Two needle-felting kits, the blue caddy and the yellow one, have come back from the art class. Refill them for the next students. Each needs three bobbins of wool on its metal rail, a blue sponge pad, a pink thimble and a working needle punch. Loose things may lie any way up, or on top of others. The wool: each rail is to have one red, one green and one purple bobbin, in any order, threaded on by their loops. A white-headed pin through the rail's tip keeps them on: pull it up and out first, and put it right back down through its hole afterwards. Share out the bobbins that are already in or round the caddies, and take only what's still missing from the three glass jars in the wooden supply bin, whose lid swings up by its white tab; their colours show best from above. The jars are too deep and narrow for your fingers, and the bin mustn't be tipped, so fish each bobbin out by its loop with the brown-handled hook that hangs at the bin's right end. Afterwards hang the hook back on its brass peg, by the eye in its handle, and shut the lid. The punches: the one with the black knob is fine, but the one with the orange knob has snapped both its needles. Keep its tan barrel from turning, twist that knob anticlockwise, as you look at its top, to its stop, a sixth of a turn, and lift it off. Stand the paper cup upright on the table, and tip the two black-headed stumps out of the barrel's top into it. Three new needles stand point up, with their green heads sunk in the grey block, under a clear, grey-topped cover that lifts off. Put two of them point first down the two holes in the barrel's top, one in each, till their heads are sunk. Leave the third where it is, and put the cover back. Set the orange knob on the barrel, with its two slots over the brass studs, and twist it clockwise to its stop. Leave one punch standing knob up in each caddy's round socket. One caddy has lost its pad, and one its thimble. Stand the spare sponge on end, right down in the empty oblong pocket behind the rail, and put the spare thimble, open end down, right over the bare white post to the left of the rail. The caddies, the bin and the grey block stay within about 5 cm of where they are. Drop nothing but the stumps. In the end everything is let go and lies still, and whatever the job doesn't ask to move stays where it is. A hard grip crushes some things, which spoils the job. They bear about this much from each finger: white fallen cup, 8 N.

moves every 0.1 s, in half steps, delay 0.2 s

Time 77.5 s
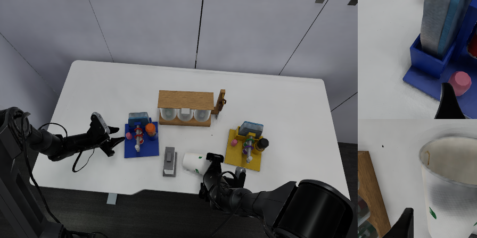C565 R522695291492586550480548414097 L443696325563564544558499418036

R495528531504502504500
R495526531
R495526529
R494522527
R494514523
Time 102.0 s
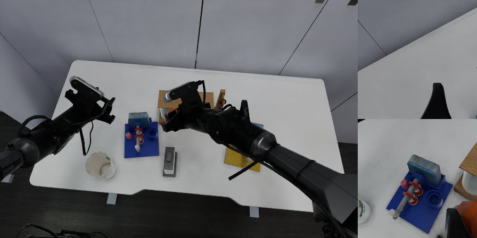C565 R495643322450572548582522553035 L444646338530552580583527452049

R526448504507512513490 L635460434519560486500
R511478509505506508490 L627464420515560485500
R509488509504504504490 L623466413513562485500
R507486509 L614468401509562485506
R507484511504502504490 L609470392507562483506
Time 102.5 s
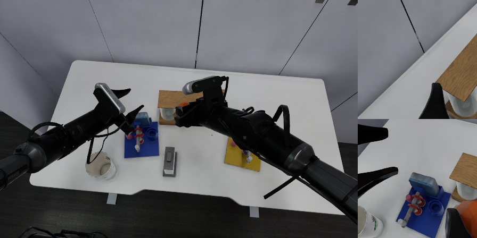C565 R501632320447565554584530545035 L469638328564537568561531427050

R507484511504502504490 L573480419503544488500
R507482511504502504490 L542490450499524492500
R505484510504502502490 L518496474498510496500
R505484510 L511500483498506496500
R505484510 L509502485498504496500
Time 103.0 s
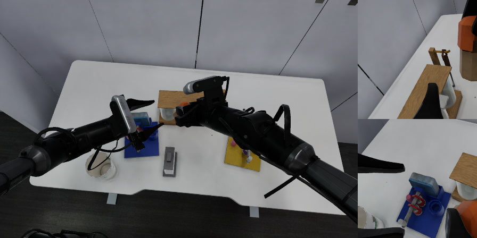C565 R502632320447565554584530545035 L484633315583529548539532414056

R505484508504502502490 L509502485498504496500
R505484508504502504490 L509502487498504496500
R503484508 L509500487498504496500
R503484508 L509500487498504496500
R505484510 L509500487498504496500
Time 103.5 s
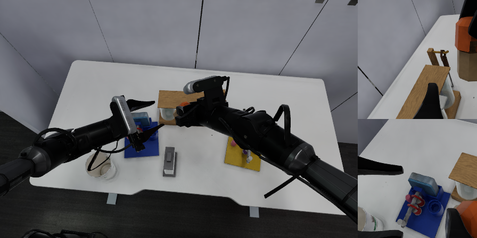C565 R502632320447565554584530545035 L484633315583529548539531413056

R505484510506502501490 L509500487498504496500
R505484510 L509500487498504496500
R505484510 L507500491
R505484510 L504500496
R505484510
